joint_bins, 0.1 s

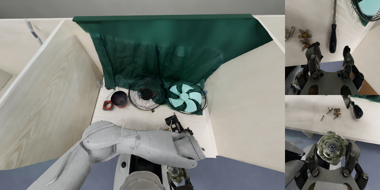R joints -160 -62 67 -114 -81 27 -30, 56 -168 42, 86 15 -49, 18 -98 0, 92. L joints 29 -104 8 -80 -93 48 54, 261 -230 66, 30 -33 -89, 33 -84 43, 70. Camera 232 10 676, 43 3 -90, 2 -100 -2

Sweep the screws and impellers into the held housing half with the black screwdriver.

128 128 128 128 128 128 128 107 129 126 130 130 128 128 129 143
